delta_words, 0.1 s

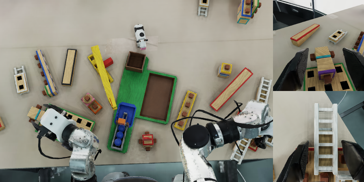R 387 899 140, 46 85 -27, -49 -1 -87, 52. L -272 827 197, -83 24 50, 52 1 85, 53. Camera 928, 0 95 31, 100 0 0

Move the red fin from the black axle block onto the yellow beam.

R right 0 open 4 L right 0 tipaway 0 open 1
